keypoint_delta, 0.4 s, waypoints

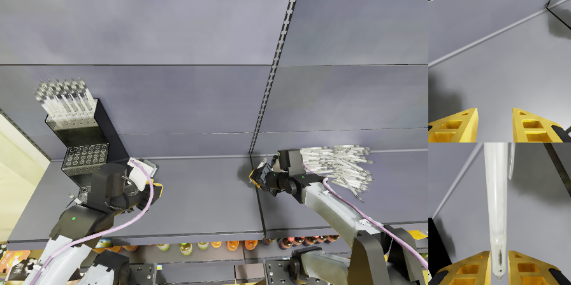R 165 694 382, -51 73 46, 64 68 -37, 9. L -169 600 306, 41 62 67, 87 -3 -50, 24. Camera 805, 2 78 62, 100 -3 0

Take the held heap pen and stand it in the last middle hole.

R438481495441436477428426512 L508474504516476506519475511
